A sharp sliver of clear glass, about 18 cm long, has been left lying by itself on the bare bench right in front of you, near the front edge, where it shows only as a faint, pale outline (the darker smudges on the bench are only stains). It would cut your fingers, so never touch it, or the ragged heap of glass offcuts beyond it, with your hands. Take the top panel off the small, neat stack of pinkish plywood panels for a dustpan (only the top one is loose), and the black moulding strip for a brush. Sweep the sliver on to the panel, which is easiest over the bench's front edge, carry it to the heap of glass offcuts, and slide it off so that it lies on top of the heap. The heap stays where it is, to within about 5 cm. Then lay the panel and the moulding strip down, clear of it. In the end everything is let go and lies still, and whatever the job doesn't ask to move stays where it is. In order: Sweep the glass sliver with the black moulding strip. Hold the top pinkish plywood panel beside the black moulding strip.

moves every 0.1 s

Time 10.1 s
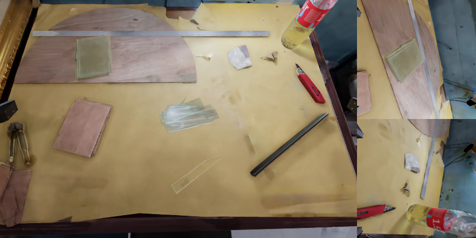C570 R616599301469557576593502537107e601585186 L400598298527558577594503465107e425591189

R500502500500497499500 L502502501499503502500
R500503499499494497500 L504504502498505503500
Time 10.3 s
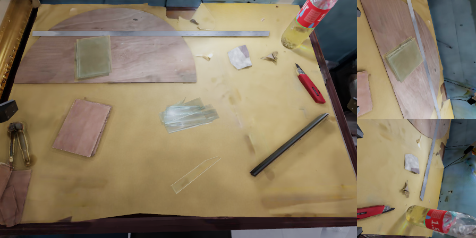C570 R616599301467557575592501539107e602584186 L401598298528559576593504463107e424590189

R502508497498487494494 L508510504495511507489
R502511497497481492494 L511515505492516510489
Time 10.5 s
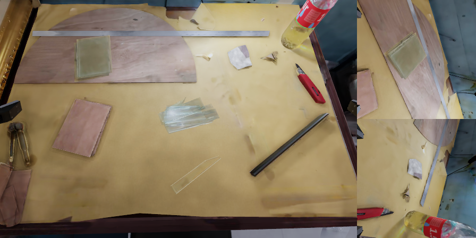C570 R616600301462560571587497550104e606581186 L402600299531564571589508455102e420588189

R504516496496479490490 L513517506491518512482
R504516496496478489494 L514517506491519512488
